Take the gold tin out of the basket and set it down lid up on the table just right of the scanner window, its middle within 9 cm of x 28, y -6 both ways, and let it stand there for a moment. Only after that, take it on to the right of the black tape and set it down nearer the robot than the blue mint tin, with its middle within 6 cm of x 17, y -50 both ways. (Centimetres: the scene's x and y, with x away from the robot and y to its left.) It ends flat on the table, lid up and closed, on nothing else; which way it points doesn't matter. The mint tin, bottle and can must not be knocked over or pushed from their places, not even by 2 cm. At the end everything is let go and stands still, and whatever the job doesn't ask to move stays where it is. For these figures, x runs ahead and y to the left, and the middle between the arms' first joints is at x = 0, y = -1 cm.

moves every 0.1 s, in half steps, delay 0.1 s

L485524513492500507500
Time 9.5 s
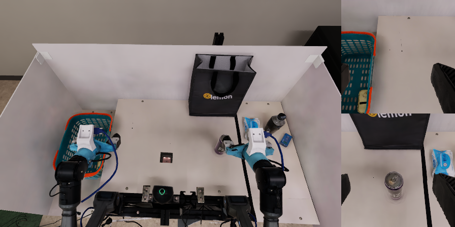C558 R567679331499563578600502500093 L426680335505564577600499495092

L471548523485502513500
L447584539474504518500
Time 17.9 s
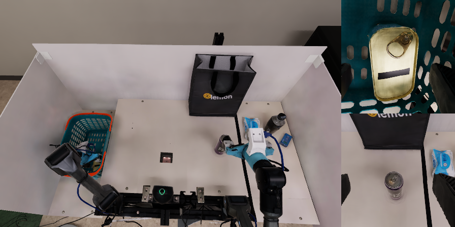C558 R567679331499563578600502500093 L383786336532595502594468512088

L503546497501498502500
L501546496500498506500
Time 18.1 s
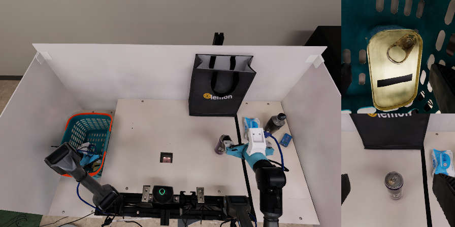C558 R567679331499563578600502500093 L383790336532595502594468512088

L489532493496496522500
L483518493496498535500
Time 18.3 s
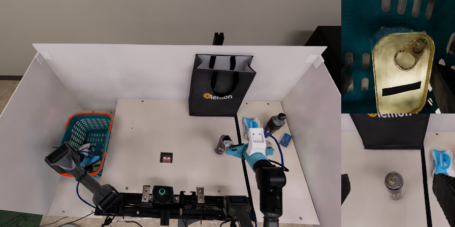C558 R567679331499563578600502500093 L382794335529596502595471512088

L479510492494498542500
L476502490494500543500
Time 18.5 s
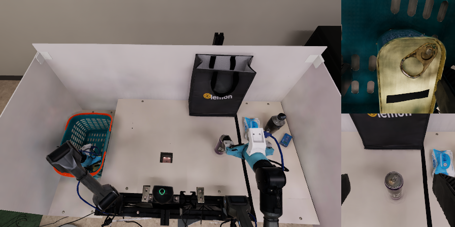C558 R567679331499563578600502500093 L380795335518598501597482513087

L485502492496498528460
L494500493498498515460
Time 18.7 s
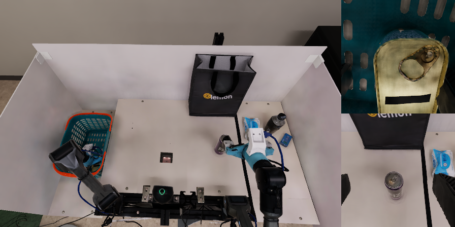C558 R567679331499563578600502500093 L379796335507600499599493513080

L497498497500498506460
L498496499501498504460
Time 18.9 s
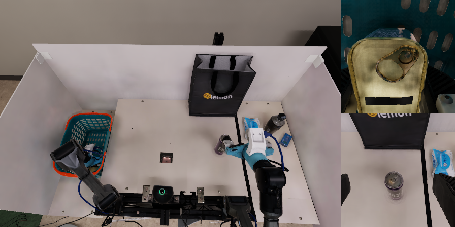C558 R567679331499563578600502500093 L379796334504600498599496513053

L498496499501498502460
L498496499502498501460
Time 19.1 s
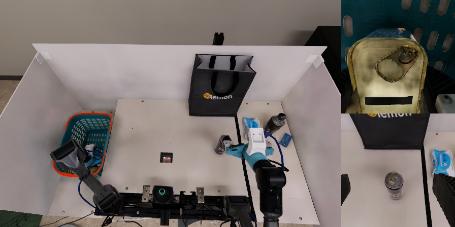C558 R567679331499563578600502500093 L379796334504600497599497513053

L498496499502498501460
L498496499
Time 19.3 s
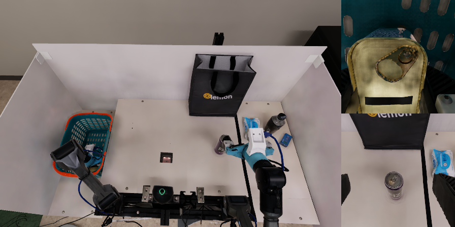C558 R567679331499563578600502500093 L379796334504600498599497513053

L498496499
hold
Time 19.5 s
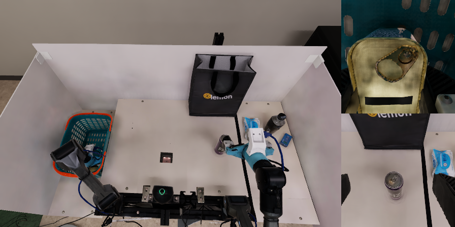C558 R567679331499563578600502500093 L379796334503600498599497513053

hold
hold
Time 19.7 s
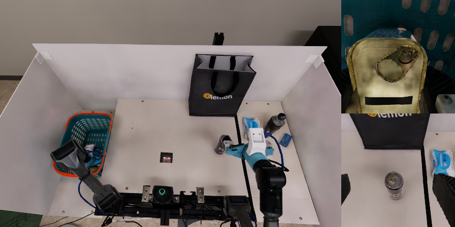C558 R567679331499563578600502500093 L379796334503600498599497513053

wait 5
L495472506
L491446511
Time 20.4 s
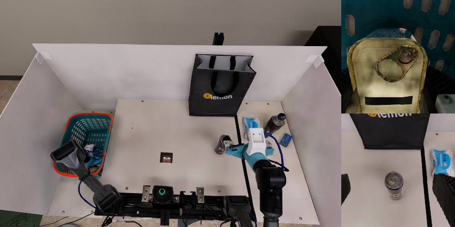C558 R567679331499563578600502500093 L378795334502600499599498513053

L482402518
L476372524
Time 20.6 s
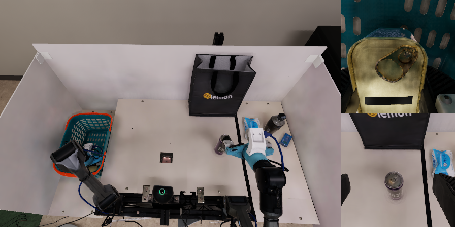C558 R567679331499563578600502500093 L378790335503600499599497513052

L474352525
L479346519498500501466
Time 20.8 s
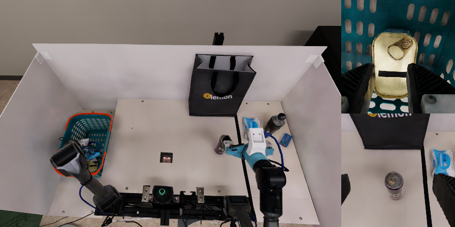C558 R567679331499563578600502500093 L375779338502600501599498513025

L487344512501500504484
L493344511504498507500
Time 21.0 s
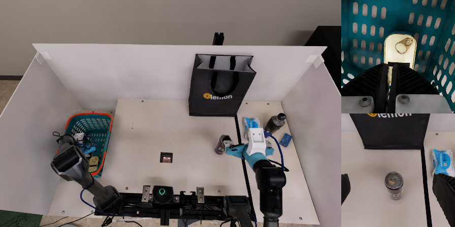C558 R567679331499563578600502500093 L373765341501600502599498513001

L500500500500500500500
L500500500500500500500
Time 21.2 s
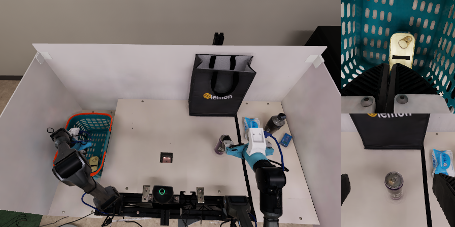C558 R567679331499563578600502500093 L372754342500600504599500514000

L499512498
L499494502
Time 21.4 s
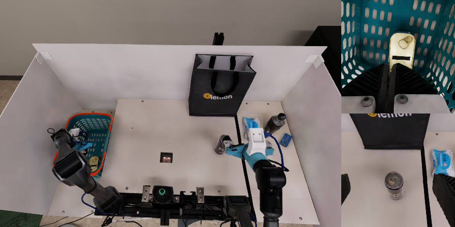C558 R567679331499563578600502500093 L372756342499600504599500514000

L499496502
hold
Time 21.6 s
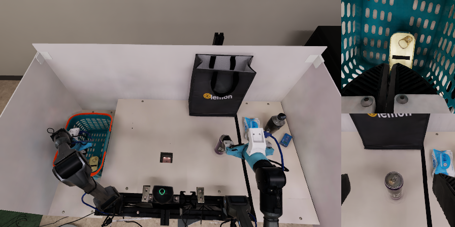C558 R567679331499563578600502500093 L372755342499600505599500514000

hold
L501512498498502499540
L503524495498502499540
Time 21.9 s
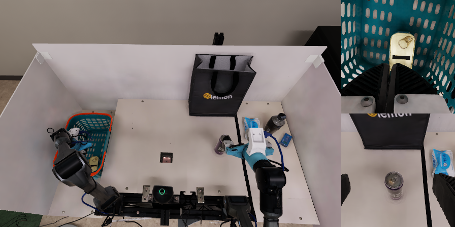C558 R567679331499563578600502500093 L372755342499600505599500514006

L508542491496504499540
L512562484493504498540
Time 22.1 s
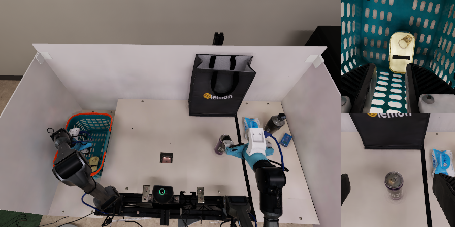C558 R567679331499563578600502500093 L373756341500600504599500513038

L513576481493506498537
L515582481493506498521
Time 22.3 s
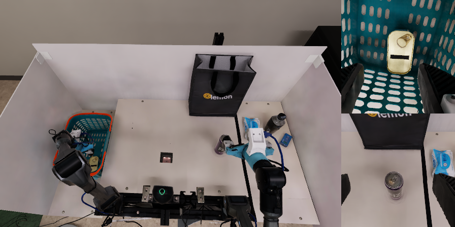C558 R567679331499563578600502500093 L374762340501600503599499513075

L514584483493508498506
L514586485493508498500
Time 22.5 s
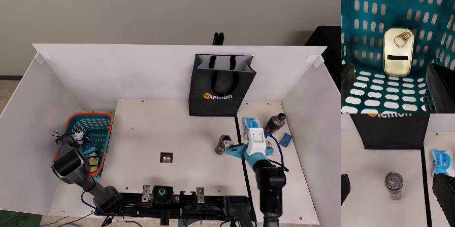C558 R567679331499563578600502500093 L375766339501600502599499512081

L513584488494508500500
L511582488496506499500
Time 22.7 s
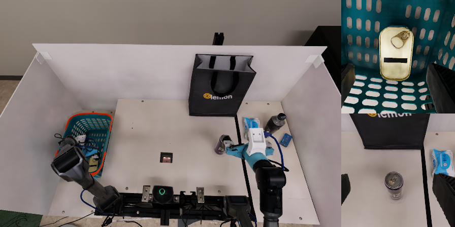C558 R567679331499563578600502500093 L376774337502600500599498511081

L509578489496506499500
L506574492496506499500
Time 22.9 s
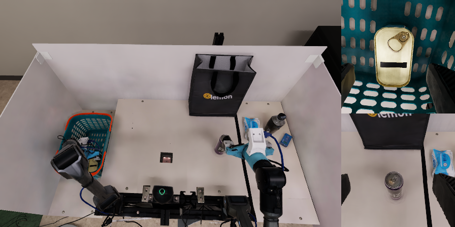C558 R567679331499563578600502500093 L376778337502600500599498510081

L507568494
L505566494
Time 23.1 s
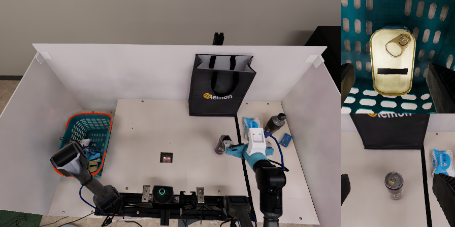C558 R567679331499563578600502500093 L376783337502600499600498509081

L507558494
L507552494
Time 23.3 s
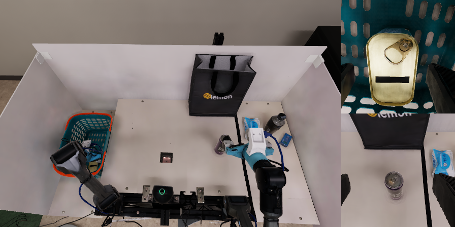C558 R567679331499563578600502500093 L376788337502600499600498509081

L508540493
L508530493
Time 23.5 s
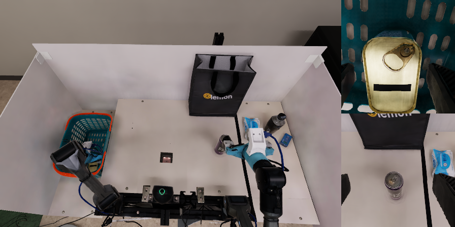C558 R567679331499563578600502500093 L376791337502600499600498509081

L508522493498502501460
L508518493498502499460
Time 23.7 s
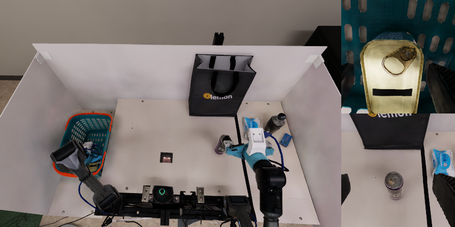C558 R567679331499563578600502500093 L376792337501600499600499509074

L510510493498502499460
L510502493498502499460
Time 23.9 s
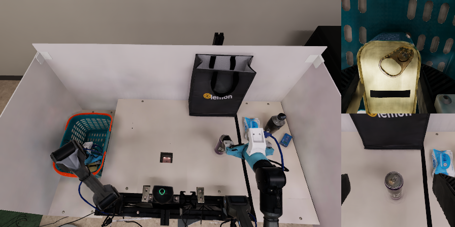C558 R567679331499563578600502500093 L376792337501600499600499509052

L508494491498502499460
L508486491498502499460
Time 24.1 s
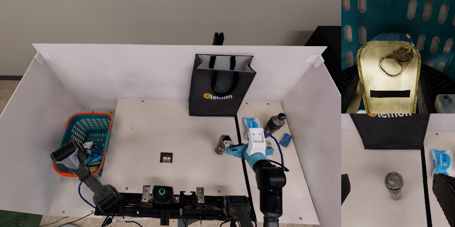C558 R567679331499563578600502500093 L376792337501600499600499508052

L507486494
L507492494
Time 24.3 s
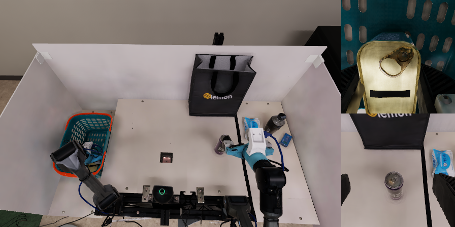C558 R567679331499563578600502500093 L376791337501600499600499508052

L507498494
L507500494
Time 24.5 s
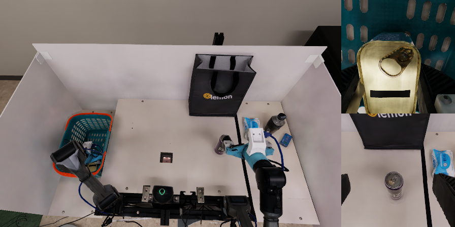C558 R567679331499563578600502500093 L376791337501600499600499508052

L505500494
L505498494
L505498496
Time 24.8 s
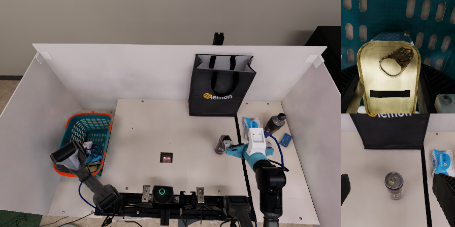C558 R567679331499563578600502500093 L377791336501600499600499508052

L503500497
hold
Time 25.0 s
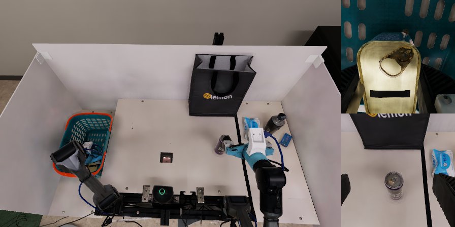C558 R567679331499563578600502500093 L377791336502600499600499508052

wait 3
L498470509
L496440516
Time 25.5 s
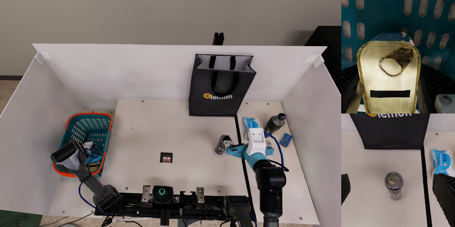C558 R567679331499563578600502500093 L377790336502600498600498508052

L495394526
L490364536
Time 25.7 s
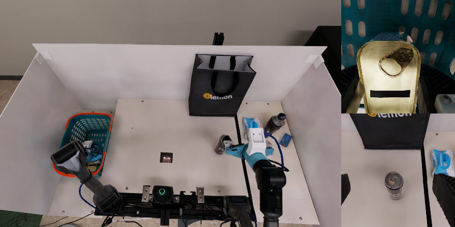C558 R567679331499563578600502500093 L377785337502600498600498507052

L494342535505498503490
L499336532506498505490
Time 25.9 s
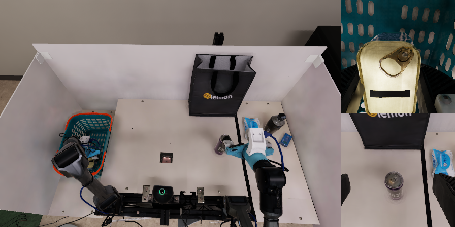C558 R567679331499563578600502500093 L377773340502600499600499507052

L511334522514496511490
L519334515521494515490
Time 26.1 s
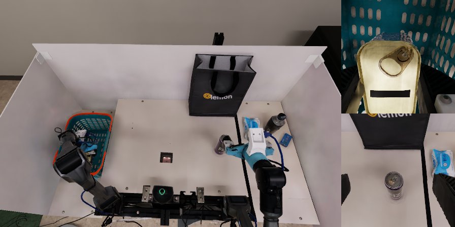C558 R567679331499563578600502500093 L377756343499600502600501507052

L554352507527490513490
L587372503528488510490
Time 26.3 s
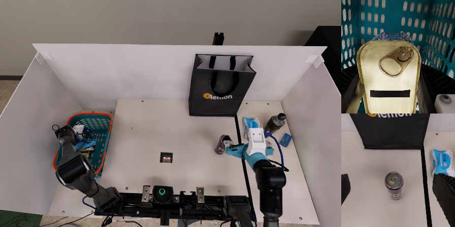C558 R567679331499563578600502500093 L380743343494599509599505509052

L625414498523484499490
L648448493518480490490
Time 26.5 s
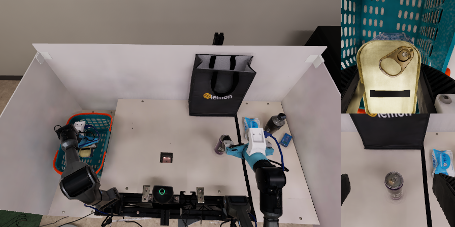C558 R567679331499563578600502500093 L387735343492599514599506511052

L658478490511478482490
L662492491508476479490
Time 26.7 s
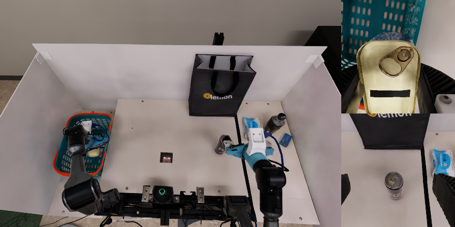C558 R567679331499563578600502500093 L400732342494598518599503516052

L663498495506476477490
L665502498505476475490
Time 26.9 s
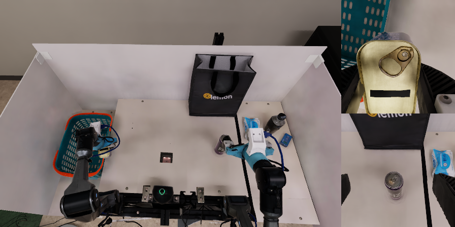C558 R567679331499563578600502500093 L414731341498598519598498520052

L663502501501476477490
L666504504499476475490
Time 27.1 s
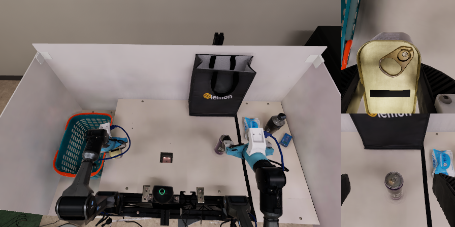C558 R567679331499563578600502500093 L428732339502598519596493525052

L668504510496474478490
L670506518494474479490
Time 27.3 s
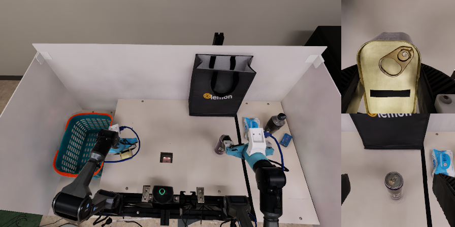C558 R567679331499563578600502500093 L441733338506598517595489531052

L674506523493474483490
L676506524492474486490
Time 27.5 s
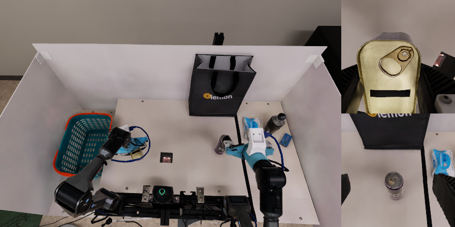C558 R567679331499563578600502500093 L454734338508599514592487537052

L678510523492474488490
L678512522493474490490
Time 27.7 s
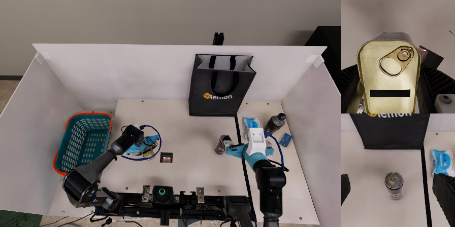C558 R567679331499563578600502500093 L468735339510599512589486543052

L675520520493474492490
L674528516493474492490
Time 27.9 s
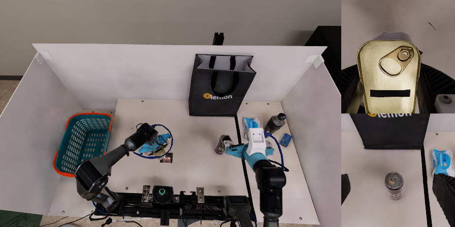C558 R567679331499563578600502500093 L483736340511599510586486549052

L652554513491478497490
L631578511490480503490
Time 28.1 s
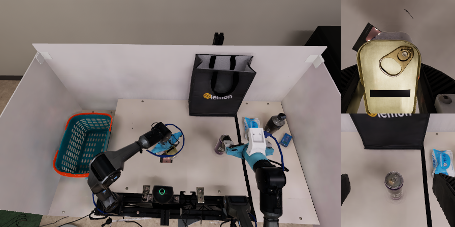C558 R567679331499563578600502500093 L497739342511599510583485554052

L588586509488486510490
L554582507488490514490
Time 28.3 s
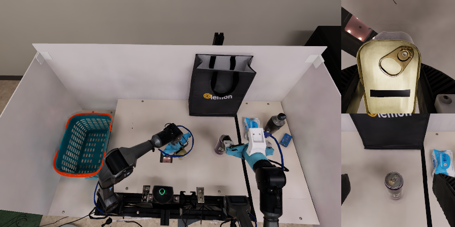C558 R567679331499563578600502500093 L509749342508599506580490559052

L525560505489494514490
L512542507492496509490
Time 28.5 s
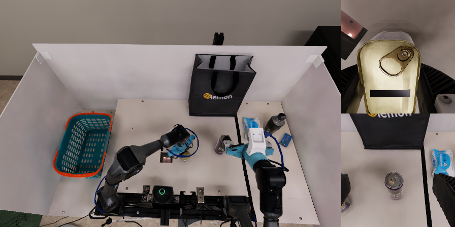C558 R567679331499563578600502500093 L511754342504600503580495560052

L508522506497496503490
L508510506
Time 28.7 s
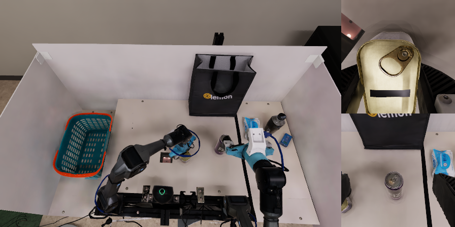C558 R567679331499563578600502500093 L511756342502600501579498561052

L506510505
L506510505
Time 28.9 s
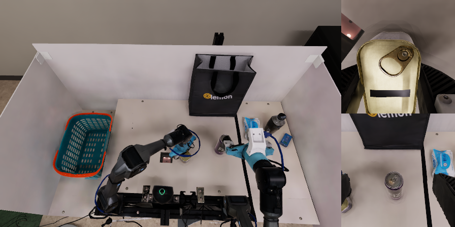C558 R567679331499563578600502500093 L511756342502600501579498561052

L506510505
L506510505
L506510505
L503510503
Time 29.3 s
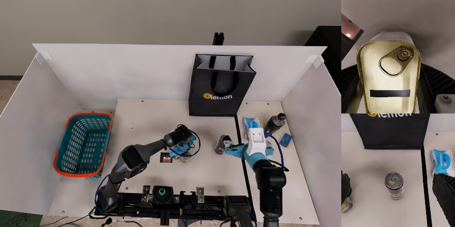C558 R567679331499563578600502500093 L511756342502600501579498561052

L501508502
L501508502
